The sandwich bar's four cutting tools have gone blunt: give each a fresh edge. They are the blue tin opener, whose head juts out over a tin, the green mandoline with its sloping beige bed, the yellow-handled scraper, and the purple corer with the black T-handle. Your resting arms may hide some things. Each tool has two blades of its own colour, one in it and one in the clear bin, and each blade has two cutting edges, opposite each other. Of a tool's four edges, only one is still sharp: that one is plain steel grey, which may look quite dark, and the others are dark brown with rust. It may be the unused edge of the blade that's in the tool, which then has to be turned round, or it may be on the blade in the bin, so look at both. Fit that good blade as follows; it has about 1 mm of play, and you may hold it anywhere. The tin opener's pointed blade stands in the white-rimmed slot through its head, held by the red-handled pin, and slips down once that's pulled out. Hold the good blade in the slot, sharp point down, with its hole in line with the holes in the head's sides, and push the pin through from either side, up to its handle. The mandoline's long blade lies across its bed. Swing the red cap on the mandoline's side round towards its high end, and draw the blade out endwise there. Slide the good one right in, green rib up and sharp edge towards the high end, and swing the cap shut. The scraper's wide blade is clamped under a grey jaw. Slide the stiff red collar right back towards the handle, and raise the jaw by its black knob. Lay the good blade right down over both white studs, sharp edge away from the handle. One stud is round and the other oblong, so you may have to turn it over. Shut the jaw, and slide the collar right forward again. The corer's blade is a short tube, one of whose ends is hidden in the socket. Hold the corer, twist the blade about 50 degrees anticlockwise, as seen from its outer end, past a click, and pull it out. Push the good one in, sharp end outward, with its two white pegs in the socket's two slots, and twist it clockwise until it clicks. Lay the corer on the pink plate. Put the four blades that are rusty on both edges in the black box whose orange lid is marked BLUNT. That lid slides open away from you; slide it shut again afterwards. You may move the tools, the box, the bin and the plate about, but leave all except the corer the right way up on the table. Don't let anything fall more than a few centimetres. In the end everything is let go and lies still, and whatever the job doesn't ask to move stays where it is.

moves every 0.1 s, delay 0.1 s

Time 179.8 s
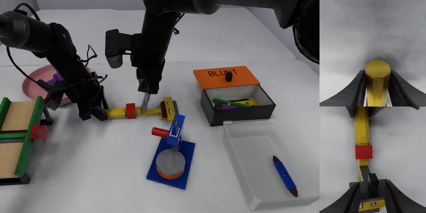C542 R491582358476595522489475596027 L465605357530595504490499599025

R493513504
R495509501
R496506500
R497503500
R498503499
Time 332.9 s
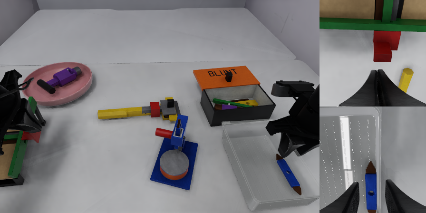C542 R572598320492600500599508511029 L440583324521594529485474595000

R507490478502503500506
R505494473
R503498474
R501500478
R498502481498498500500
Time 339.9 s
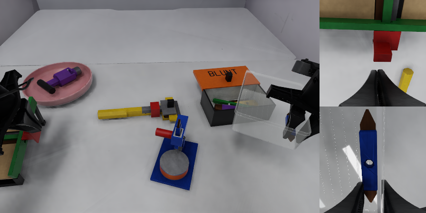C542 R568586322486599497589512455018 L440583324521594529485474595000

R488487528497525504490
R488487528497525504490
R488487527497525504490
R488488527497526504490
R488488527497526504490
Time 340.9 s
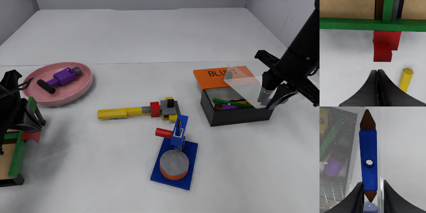C542 R562583343478597501537509408018 L440583324521594529485474595000

R488490527497525504490
R487491527497525504490
R487492526497525504490
R487492526497526504490
R488493525497524504490
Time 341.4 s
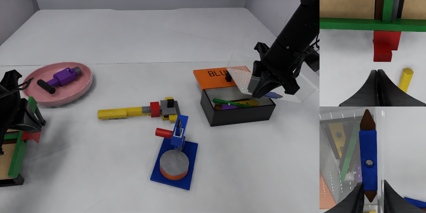C542 R559584354475597504503505400018 L440583324521594529485474595000

R490492518499517504490
R490492515499514503490
R491492514499512503490
R491492515500512503490
R492492512500511502490
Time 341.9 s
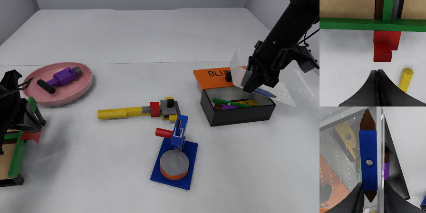C542 R557585361474596506480501402018 L440583324521594529485474595000

R492491509500508502490
R492491510501507502490
R493491510501507502490
R493492511501508502490
R492491510501507502490
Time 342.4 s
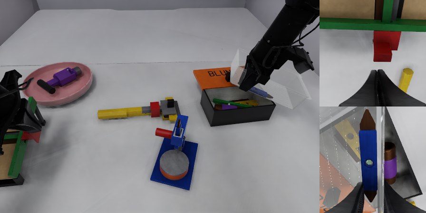C542 R556586364474596507469499405018 L440583324521594529485474595000

R493491507501504501490
R493491504
R494492503
R494492503
R494491503
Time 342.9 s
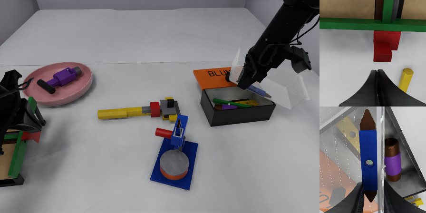C542 R556586365473596508464498407018 L440583324521594529485474595000

R495492502
R498494501
R500496500
R500496499
R500497500
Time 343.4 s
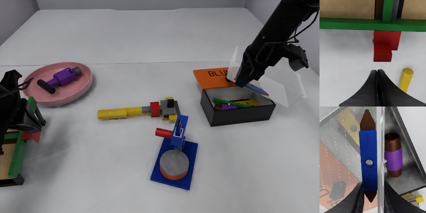C542 R554585366473596509465499406018 L440583324521594529485474595000

R500497500
R500497500
hold
hold
hold
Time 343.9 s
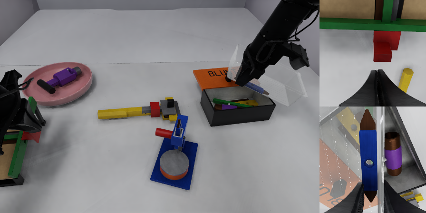C542 R554584366473596509465499407018 L440583324521594529485474595000

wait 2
R501494499
R501488498
R503478492502498500490
R505470487504496499490
R508467475506492497490
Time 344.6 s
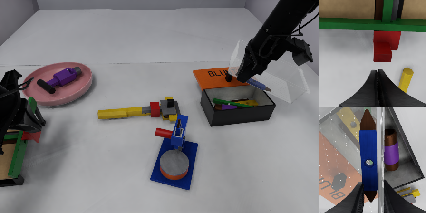C542 R554579365473596511465500406018 L440583324521594529485474595000

R509469463507488496490
R511477457508484494490
R512484457508482493490
R511492468506486494490
R512497470507485494490
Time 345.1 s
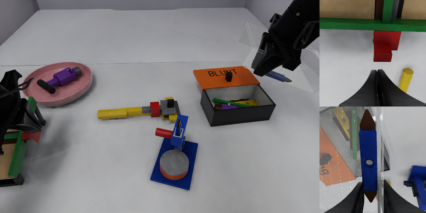C542 R556566350473595515483511402018 L440583324521594529485474595000

R513499468509483493490
R511501476507487494490
R511504476507486493490
R512506473508484492490
R513510467508480491490
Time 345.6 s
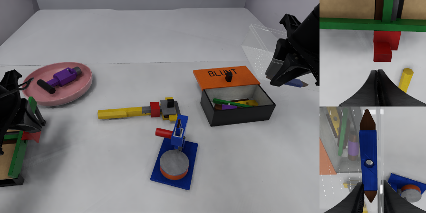C542 R558563337475595518503520402018 L440583324521594529485474595000

R513512466508478490490
R513515469508478490490
R512517471508478490490
R512520474507478490490
R512521476506477489490
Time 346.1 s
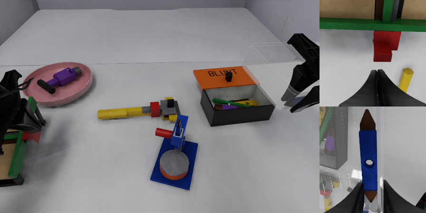C542 R562567322479596521533527410018 L440583324521594529485474595000

R512522478506477489490
R511522480505477490490
R511523482504477490490
R510524483504476490490
R510524485503476490490
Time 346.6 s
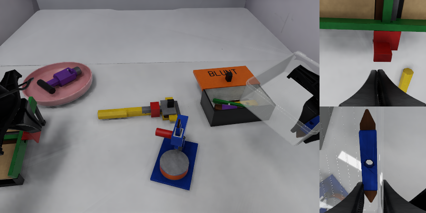C542 R565575312483596520563526427018 L440583324521594529485474595000

R510524487503476491490
R510524489502476491490
R510524490502476491490
R510524491501476492490
R510525492500476492490
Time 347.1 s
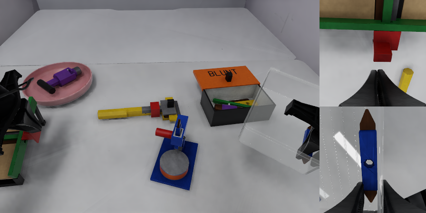C542 R567583306486598517585521452018 L440583324521594529485474595000

R509526493498476492490
R509526494497476493490
R509527495496476494490
R508527496496476494490
R506520498497483496490
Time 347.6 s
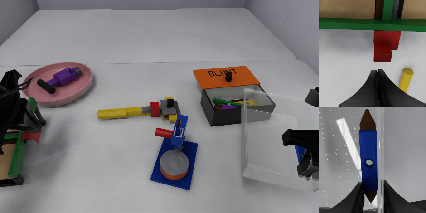C542 R570591303489599510597513481018 L440583324521594529485474595000

R506519500497486497490
R506518501497487497490
R506518502497488497490
R505514503498490498490
R505512504498492498490
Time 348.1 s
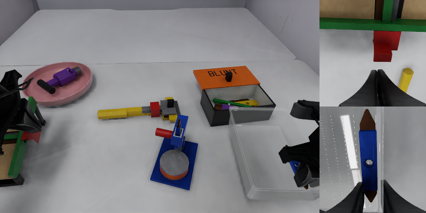C542 R571597302490599503599510499018 L440583324521594529485474595000

R505511506499492498490
R505512507499493498490
R505512507499493499490
R504509506499495499490
R504506504500496499490
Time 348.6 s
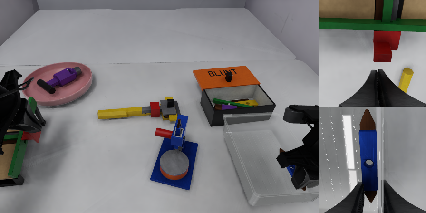C542 R571600304491600500599509508018 L440583324521594529485474595000

R503504503
R503504502
R503504502
R503504502
R502503501
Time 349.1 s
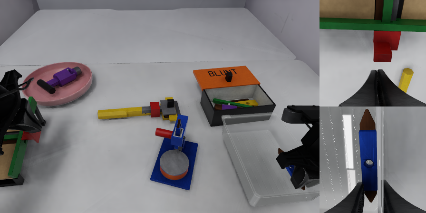C542 R572601304491600499599509510018 L440583324521594529485474595000

R502502501
hold
hold
hold
hold
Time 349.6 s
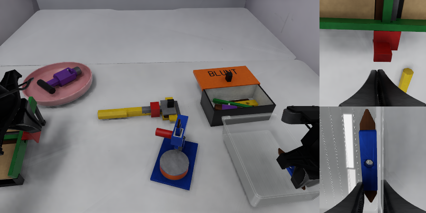C542 R572602305491600500599509511018 L440583324521594529485474595000

R500502499
R500503499
R499505499
R499507498
R499508498
R499509496
R499510495
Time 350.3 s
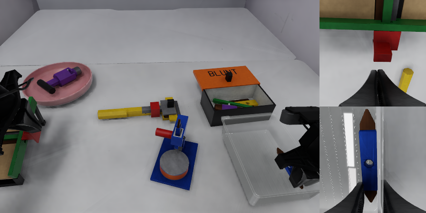C542 R573603306492600501599508511018 L440583324521594529485474595000

R499510494
R499510494
R498509494
R498508495
R500500500500500500490
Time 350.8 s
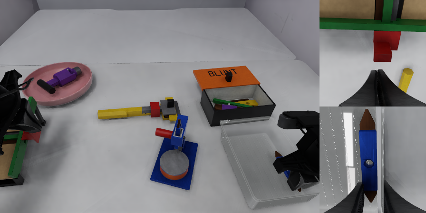C542 R573606306492600501599508512018 L440583324521594529485474595000

R500500500
hold
hold
R499500499500501500540
R499500499500501500540
R500500499500500500534
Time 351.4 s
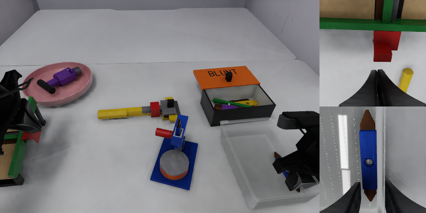C542 R573607306492600501599508512035 L440583324521594529485474595000

R499500499500500500514
hold
hold
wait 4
R501497499
R501494500
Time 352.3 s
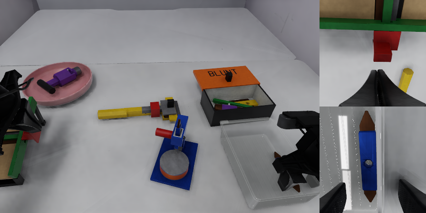C542 R573606307492600501599508512059 L440583324521594529485474595000

R503492503499500499500
R505491506
R508491511498499497500
R510493513499499496500
R509495511499500497500
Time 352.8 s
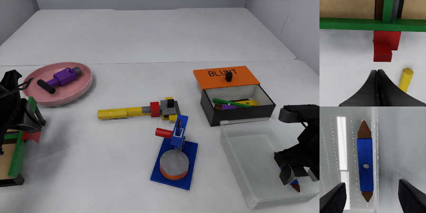C542 R574604309494600502599506513059 L440583324521594529485474595000

R508499508498500497500
R508500507497500498500
R508500507498500498500
R507500506
R507501506498500498500
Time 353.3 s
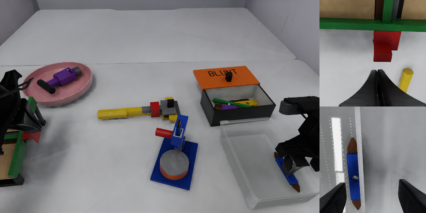C542 R577603313498600503599502513059 L440583324521594529485474595000

R507501506498500498500
R507500506498500498500
R505500503
R504500501
R503501499
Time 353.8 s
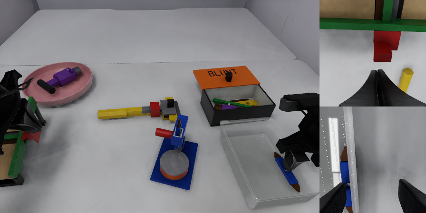C542 R578603316500600503599500514059 L440583324521594529485474595000

R502501499
R502501499
R502501499
hold
hold
hold
